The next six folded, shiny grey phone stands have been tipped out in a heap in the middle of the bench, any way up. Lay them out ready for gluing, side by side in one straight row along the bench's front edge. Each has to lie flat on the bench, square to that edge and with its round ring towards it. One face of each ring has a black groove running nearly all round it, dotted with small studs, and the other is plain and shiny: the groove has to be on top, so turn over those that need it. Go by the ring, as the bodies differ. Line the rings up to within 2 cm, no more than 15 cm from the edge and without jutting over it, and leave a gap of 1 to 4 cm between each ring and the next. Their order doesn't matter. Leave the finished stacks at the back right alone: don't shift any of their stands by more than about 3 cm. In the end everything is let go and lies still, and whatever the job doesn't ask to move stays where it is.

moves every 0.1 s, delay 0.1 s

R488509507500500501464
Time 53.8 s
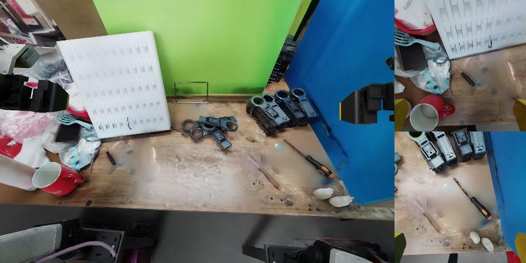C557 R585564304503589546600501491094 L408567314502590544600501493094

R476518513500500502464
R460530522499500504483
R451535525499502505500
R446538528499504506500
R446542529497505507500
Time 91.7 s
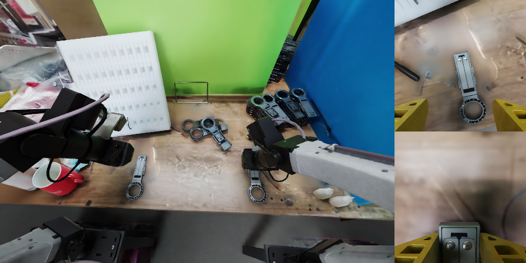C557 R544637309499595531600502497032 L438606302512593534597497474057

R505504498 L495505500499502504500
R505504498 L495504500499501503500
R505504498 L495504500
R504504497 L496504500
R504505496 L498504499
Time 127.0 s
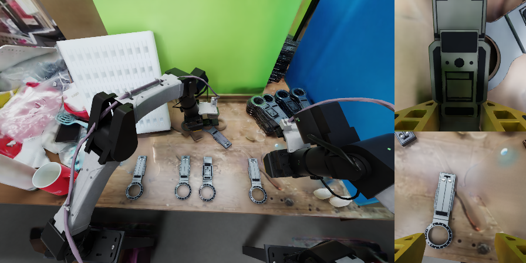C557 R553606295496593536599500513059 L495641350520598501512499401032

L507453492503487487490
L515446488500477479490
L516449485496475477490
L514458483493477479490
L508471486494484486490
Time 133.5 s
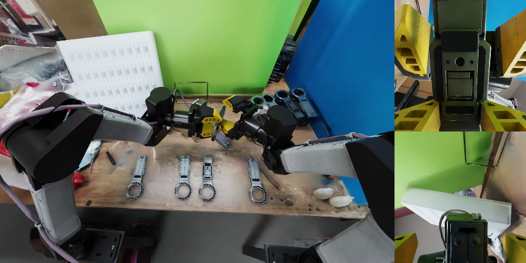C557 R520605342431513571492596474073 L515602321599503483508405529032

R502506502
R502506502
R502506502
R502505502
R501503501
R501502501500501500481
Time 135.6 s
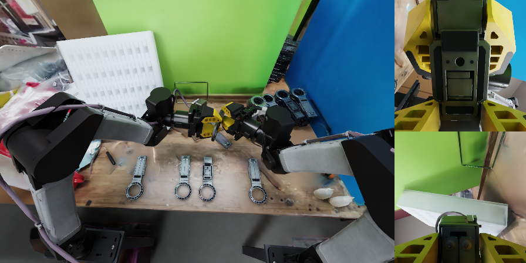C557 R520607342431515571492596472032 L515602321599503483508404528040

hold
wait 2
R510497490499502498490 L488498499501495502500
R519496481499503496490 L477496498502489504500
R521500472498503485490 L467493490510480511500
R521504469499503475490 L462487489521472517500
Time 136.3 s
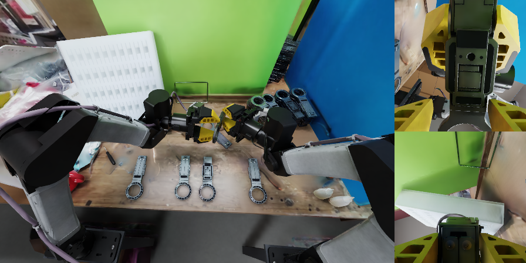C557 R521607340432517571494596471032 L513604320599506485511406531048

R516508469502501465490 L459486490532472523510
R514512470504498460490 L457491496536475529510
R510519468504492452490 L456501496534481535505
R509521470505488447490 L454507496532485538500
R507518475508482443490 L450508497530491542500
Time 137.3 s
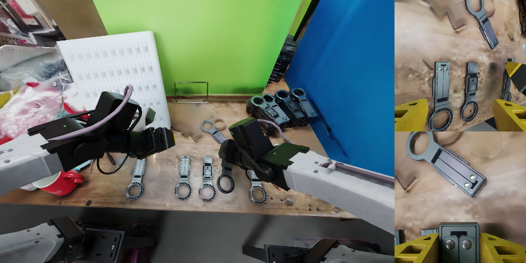C557 R523624314478583552591536482032 L473608307554578531582442502057

R511528494501491477490 L424499495511521547500
R511524497498496485490 L422498496509520540500
R509519498497499490490 L435496497508515526500
R506515498497499493490 L450496497507511515500
R504508500499500496490 L469500495504507508500
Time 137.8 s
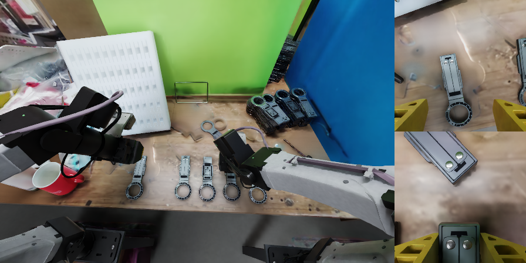C557 R524636311497588547600506496032 L443607303514594531597493478057

R503503500 L482507492500505506500
R502501500 L491508493499504505500
R502500500 L493508494498502504500
R502500499 L493507494499501503500
R502501499 L493507494498500503500
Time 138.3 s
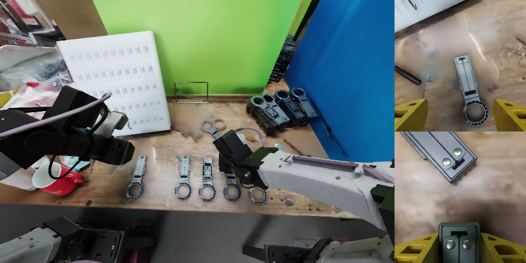C557 R524637311498588547600504496032 L438606303512593534596498472057

R502501499 L494505495
R502501499 L496502498
R501501498 L497501499
R501501498
R501501498
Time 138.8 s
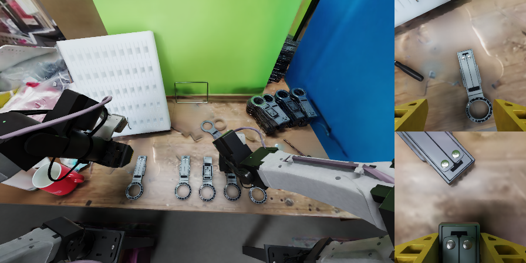C557 R525637311499588548600503496032 L437607302510594533596500472057

R501501499
R501501499
R501499498500500500523
R501498498500500500523
R501496498500500501519
R501495498
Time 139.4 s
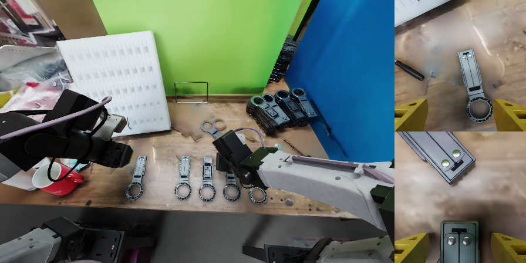C557 R525637311499588548600503496052 L437607302510594532596500472057

R501489496503499502500
R500483495504499504500
R500471494504495504500
R501466493503491502500
R495461511499476497505
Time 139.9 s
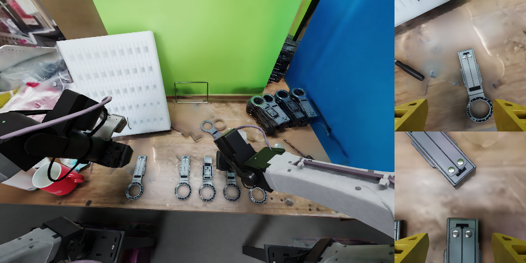C557 R525631310497586550600505498053 L437607302510594532596500472057

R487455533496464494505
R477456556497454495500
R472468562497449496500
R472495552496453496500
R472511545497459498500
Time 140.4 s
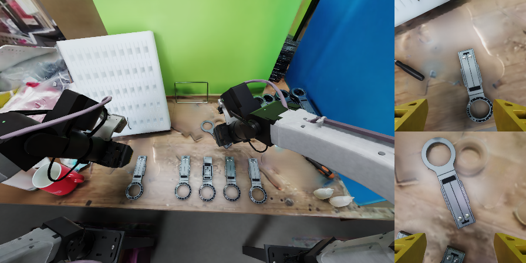C557 R520616328487589543593496536058 L437607302510594532596500472057

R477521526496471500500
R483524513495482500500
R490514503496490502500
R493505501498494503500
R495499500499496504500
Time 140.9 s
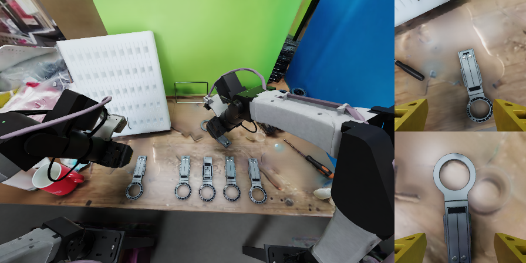C557 R514624338480592534580495560058 L437607302510594532596500472057

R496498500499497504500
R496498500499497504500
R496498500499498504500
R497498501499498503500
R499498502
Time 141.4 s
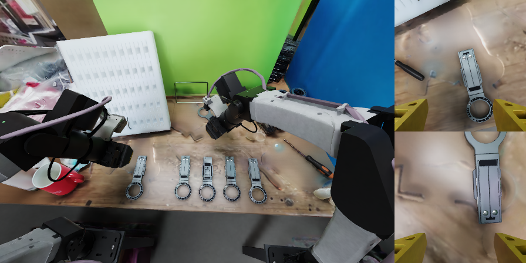C557 R513624337478592533578497562058 L437607302510594532596500472057

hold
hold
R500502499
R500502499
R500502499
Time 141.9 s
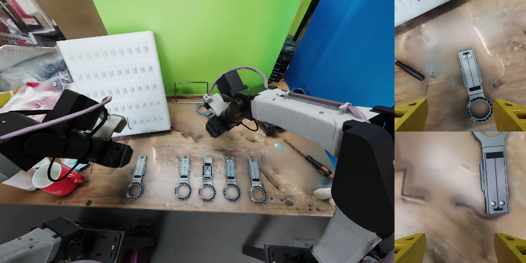C557 R513623338475591533578498563058 L437607302510594532596500472057

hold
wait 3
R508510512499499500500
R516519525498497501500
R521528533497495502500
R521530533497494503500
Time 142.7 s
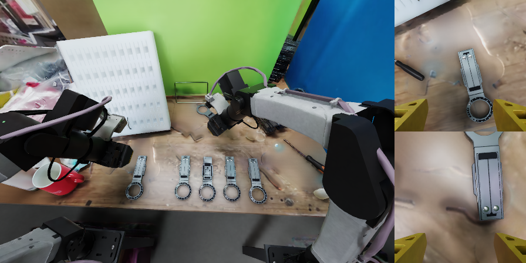C557 R515626341475592531577499563058 L437607302510594532596500472057

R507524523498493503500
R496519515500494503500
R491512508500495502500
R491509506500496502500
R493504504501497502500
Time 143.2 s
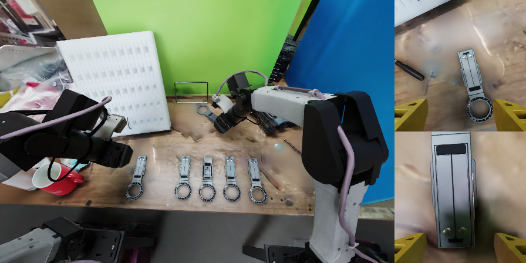C557 R521638351473593526575503566058 L437607302510594532596500472057

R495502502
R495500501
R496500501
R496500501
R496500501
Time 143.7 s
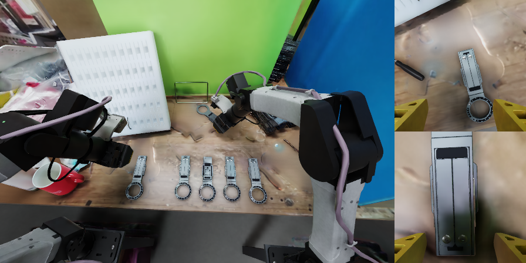C557 R520638351472593525574504567058 L437607302510594532596500472057

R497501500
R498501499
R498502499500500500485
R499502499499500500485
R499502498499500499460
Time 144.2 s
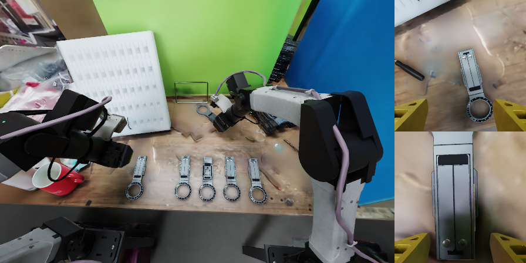C557 R520638352471592526574504567047 L437607301509594532596500472057

R499502498499500499460
R499500499500500499469
R499501499500500499469
R500495499501500500469
R501488499
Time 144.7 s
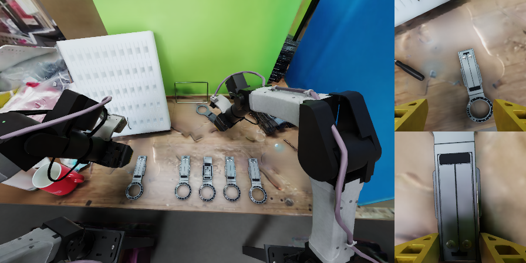C557 R519639352471592526573504568032 L437607301509594532596500472057

R502475499503502503490
R503462499505504506490
R497452494499512517490
R492444490492520528490
R488449489489521529490
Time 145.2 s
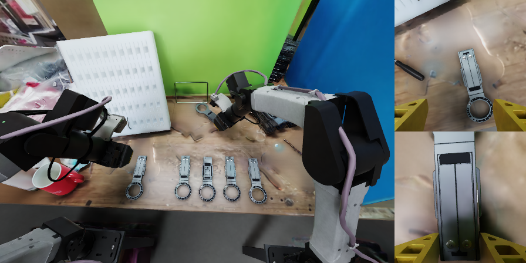C557 R518634350466590526576509564032 L437607301509594532596500472057

R491458489488519527490
R495471491491513518490
R499477493495508512490
R502479497499505507490
R504480498501503505490
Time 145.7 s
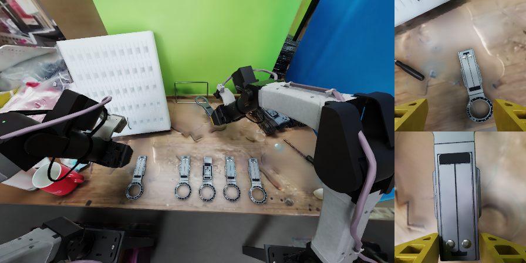C557 R514626348451584523581534548032 L437607301509594532596500472057

R505480500502503504490
R505480500503502504490
R505481501503502503490
R503487502503501502490
R501495501
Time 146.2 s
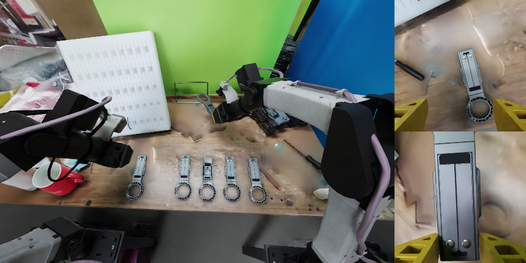C557 R515622348449582525581536546032 L437607301509594532596500472057

hold
R500503499
hold
hold
hold
R493487495492506508490 L511494509507507497517
